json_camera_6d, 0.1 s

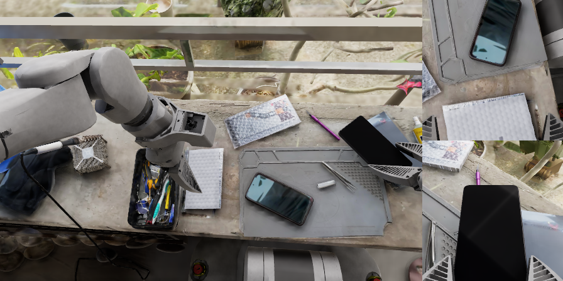R 405 40 770, -29 -15 94, 80 -58 16, 76. L -20 49 712, 38 39 84, -20 92 -34, 106. Camera 834, -8 -37 -93
{"right": {"position": [0.405, 0.040, 0.770], "rotation": [-0.526, -0.800, -0.288, 0.799, -0.581, 0.156], "gripper": 0.076}, "left": {"position": [-0.020, 0.049, 0.712], "rotation": [0.903, 0.036, -0.428, -0.199, 0.918, -0.343], "gripper": 0.106}}

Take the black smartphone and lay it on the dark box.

{"right": {"position": [0.436, 0.036, 0.778], "rotation": [-0.459, -0.843, -0.280, 0.852, -0.507, 0.128], "gripper": 0.064}, "left": {"position": [-0.020, 0.049, 0.712], "rotation": [0.904, 0.037, -0.426, -0.199, 0.918, -0.343], "gripper": 0.108}}
